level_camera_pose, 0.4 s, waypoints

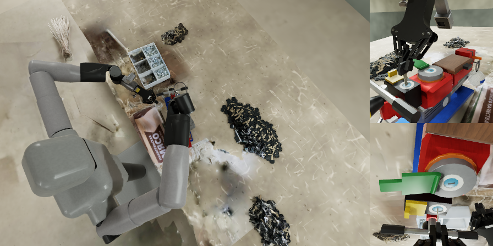R -44 883 349, -20 87 44, -91 1 -42, 7. L -149 956 360, 83 24 -51, -52 0 -85, 0. Camera 1046, 1 97 24, 100 -1 0
R489721337480587544409501458007 L463739340583524449448500415000

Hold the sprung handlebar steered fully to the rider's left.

R489724337480587545409500458000
